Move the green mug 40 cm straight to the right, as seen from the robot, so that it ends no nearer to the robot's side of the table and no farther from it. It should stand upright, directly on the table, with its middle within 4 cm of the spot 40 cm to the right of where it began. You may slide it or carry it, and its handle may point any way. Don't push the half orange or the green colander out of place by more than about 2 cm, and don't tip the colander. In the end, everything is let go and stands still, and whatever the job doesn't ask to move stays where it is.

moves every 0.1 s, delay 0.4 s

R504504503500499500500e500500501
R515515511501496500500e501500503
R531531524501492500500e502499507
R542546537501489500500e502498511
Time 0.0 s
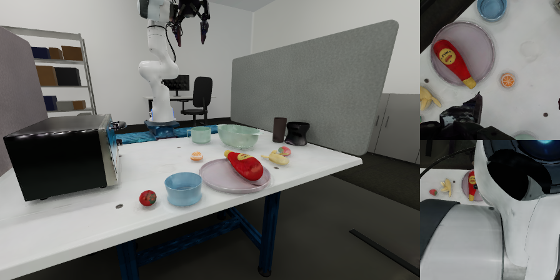C516 R478467438501600492404503527084e420394550

R546557551501486500500e501498515
R545565563501485500500e501497517
R539570574501484501500e500498518
R530574583501482501500e499498518
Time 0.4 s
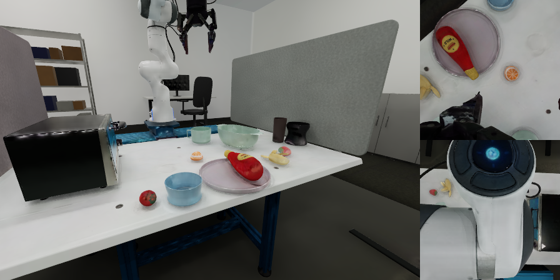C516 R487476445501600495402502518084e421394551

R518573586501482501500e498498519
R504569585501483502500e497498519
R491564581500484502500e496499518
R483556572499486502500e494499517
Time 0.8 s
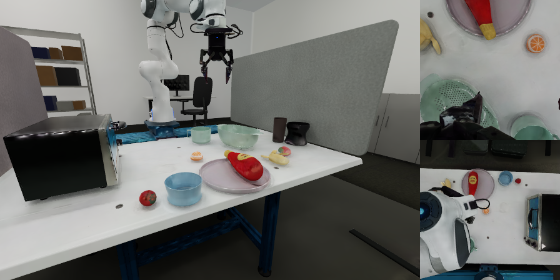C516 R505504474500600498400500493084e422393557

R475548560499488502500e494499516
R475537547499490502500e495499512
R479525532499492501500e495500509
R487513518499495500500e495500506
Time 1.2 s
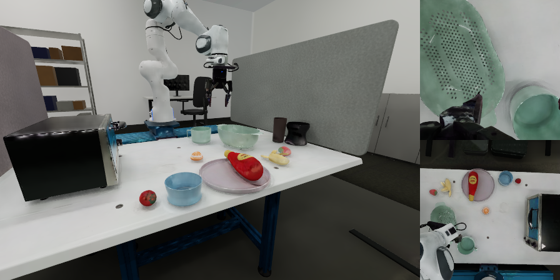C516 R505533510496600499405496468084e422393564

R495504505e497500503
hold
hold
hold
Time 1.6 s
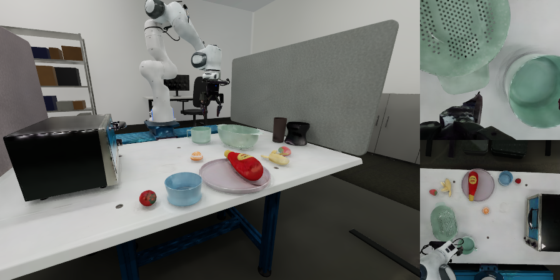C516 R495548528493600497411493455084e421392568

hold
R498508507500496500460
R495515514500492500460
R495524514500491499460
R497525508500491499470
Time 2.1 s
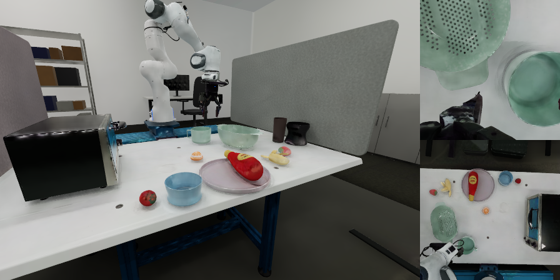C516 R495548528494600497411493454084e420392569

R499526502500491500479
R501526501499491500489
R501524499499495500500
R501522499
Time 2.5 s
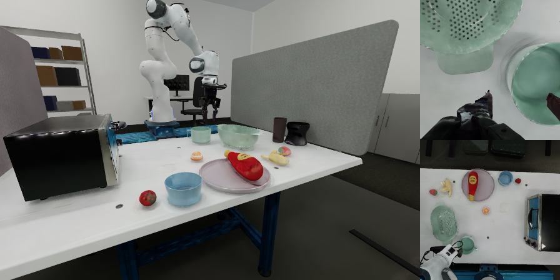C516 R493555533494600496417493445058e423393567

R501516499
R502511499
R501506500500500499460
R501504500500500500460
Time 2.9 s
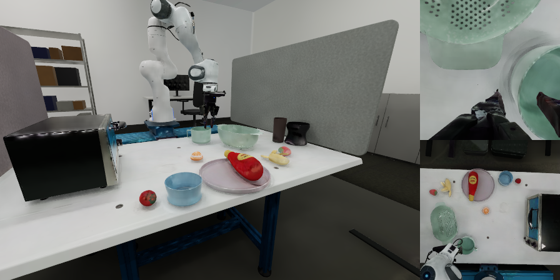C516 R493565534494600496423493437042e432395558

R500503500500500500460
R501501500500500500470
R501500500500500500480
R501500500500500500490
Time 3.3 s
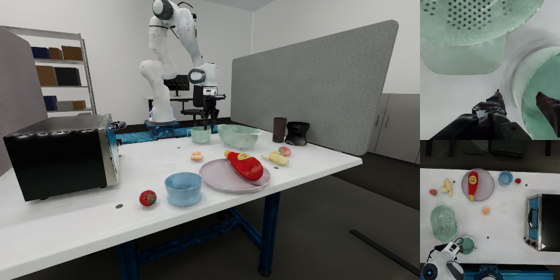C516 R493569534494600496423493437035e436397553

hold
hold
R501494501
R500487501
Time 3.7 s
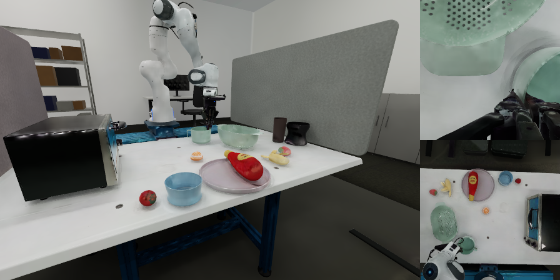C516 R493570533494600496423493437004e436397553

R500475500
R498468499
R498479500
R497494501
R498504500
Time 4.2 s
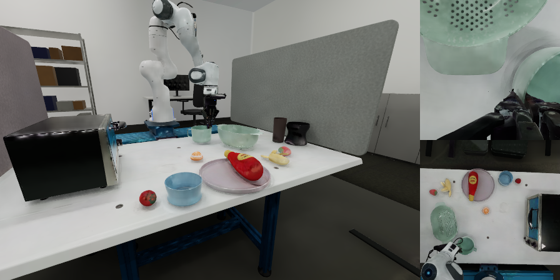C516 R494566534495600496422493437004e434396556

R500501498
R500499498
hold
hold
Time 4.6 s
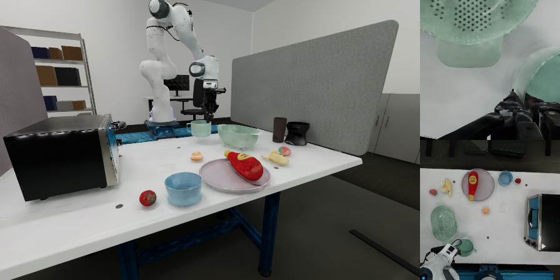C516 R493560534494600496423493437004e427393563

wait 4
R495494494
R489488488
R482486481
R479490480
R477496479
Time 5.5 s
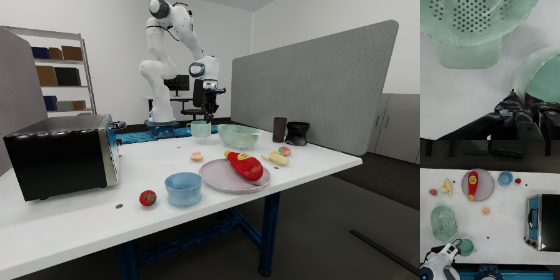C516 R493560533494600496423493437004e427393563

R477498478
R477499479
R476500479
R475500480
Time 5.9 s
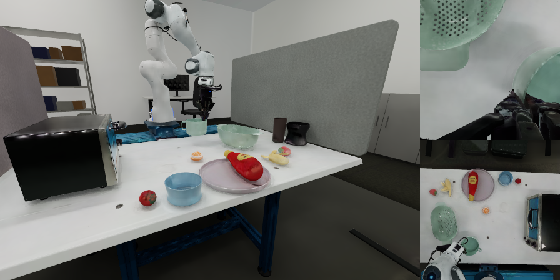C516 R485555525494600495422492437004e421392567

R474500480
R474500481
R474500482
R473500483
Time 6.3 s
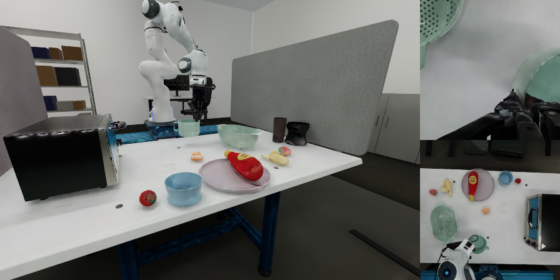C516 R475555517494600496422493437004e417392568

R473500483
R472500484
R472500485
R471500486
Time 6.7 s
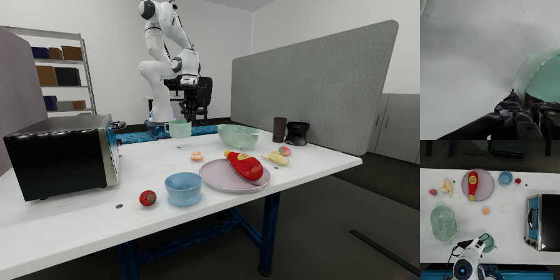C516 R464555509494600496422493437004e415392569

R470500487
R470501488
R470500488
R470500489
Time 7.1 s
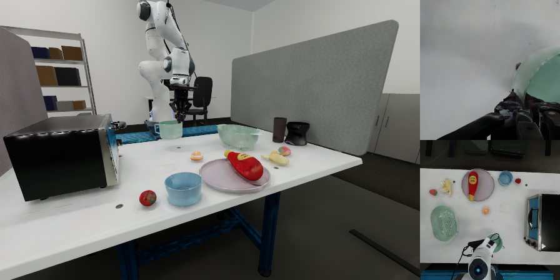C516 R452555503494600496422493437004e412392569

R469500490
R469500492
R469500492
R469501493
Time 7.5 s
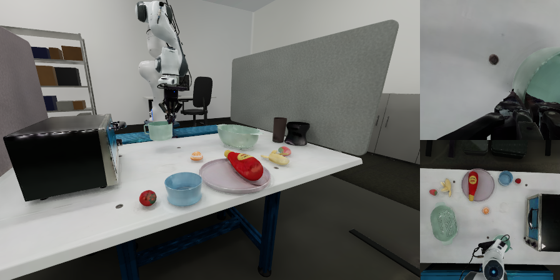C516 R439555498494600496422493437004e410392570

R468502494
R469506495
R470509495
R474518496
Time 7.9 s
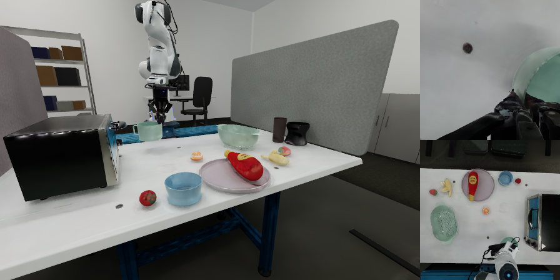C516 R426555495494600496422493437004e408392571

R478524496
R487525497
R494523497
R499516497
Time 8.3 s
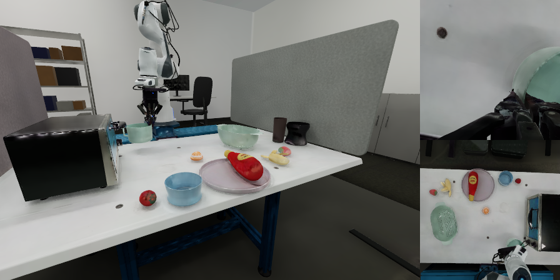C516 R414556493494600496422493437004e407392569

R499513498
R499508498
R499505499
R500503499499500500538
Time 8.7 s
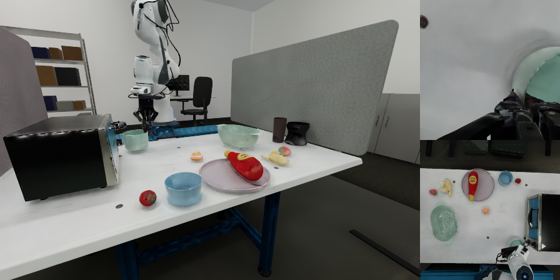C516 R408567493494600496423493437004e409393553

R499502499500500500538
R499502499500500500537
R499501499500500500528
R500492500500500500518
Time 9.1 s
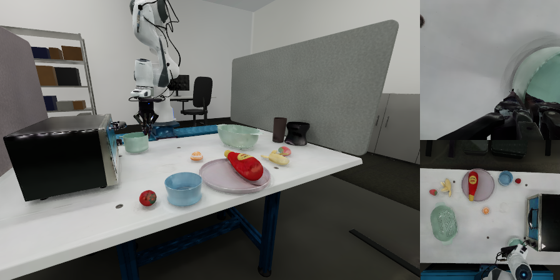C516 R408569492494600496423493437004e410394547

R501483501500500500509
R502466502
R504457504
R509451507500500499540
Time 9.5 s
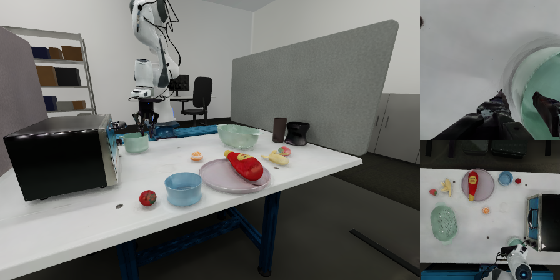C516 R408569492494600496423493437037e409394549

R515451510501500499540
R512472508501500499540
R505492503501500500531
R500506500501500500522
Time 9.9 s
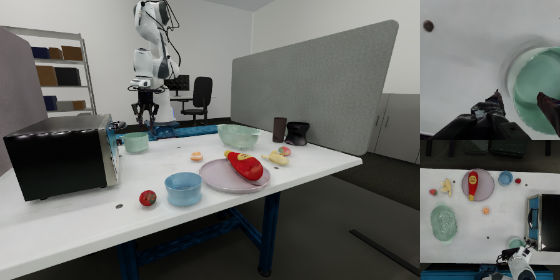C516 R408555492494600495423492437043e406392570

R500502499500500500513
R501499499
hold
hold
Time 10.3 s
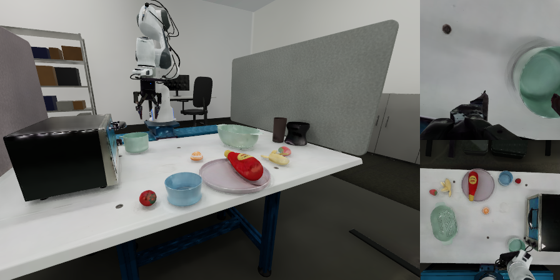C516 R412545495494600496423493437076e403395589

hold
hold
hold
hold
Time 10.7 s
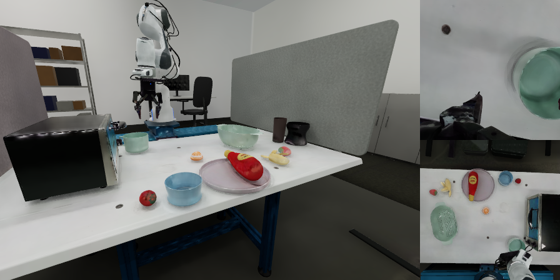C516 R412545495494600496423493437084e403395588

hold
hold
hold
hold
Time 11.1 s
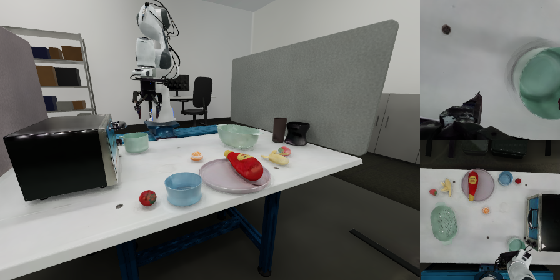C516 R412545495495600496423493437084e403395588

hold
hold
hold
hold
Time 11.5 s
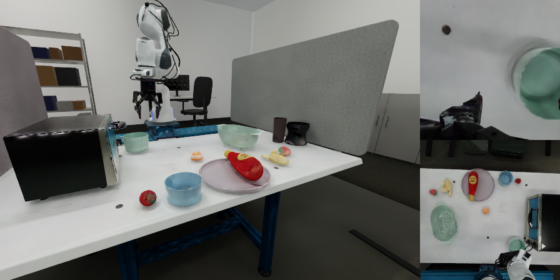C516 R412545495495600496423493437084e403395587

done
